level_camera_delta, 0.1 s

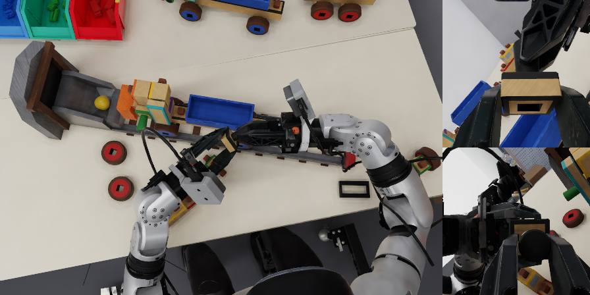R 38 621 173, -100 1 -1, 0 66 75, 18. L 12 631 165, 74 0 68, 52 64 -56, 31. Camera 822, 0 97 23, 100 0 0

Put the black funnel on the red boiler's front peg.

R500500500500500500482 L500500499500500500512
